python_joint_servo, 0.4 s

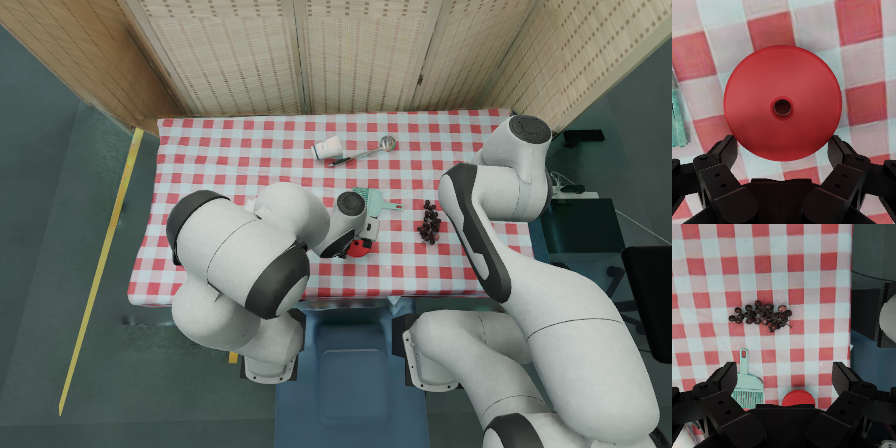R joints -1 -41 0 -154 1 111 46, 325 -251 311, -1 2 -100, -100 3 1, 85. L joints -15 6 -19 -161 9 166 13, 294 29 41, 0 1 -100, -98 19 0, 79. Camera -13 50 1110, 32 1 -95, 4 -100 0
right.servo_j([-0.012, -0.723, -0.001, -2.680, 0.015, 1.946, 0.795])
right.gripper.move(0.085)
left.servo_j([-0.270, 0.098, -0.340, -2.816, 0.152, 2.903, 0.223])
left.gripper.move(0.079)

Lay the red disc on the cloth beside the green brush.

left.servo_j([-0.269, 0.107, -0.339, -2.806, 0.151, 2.900, 0.223])
left.gripper.move(0.058)
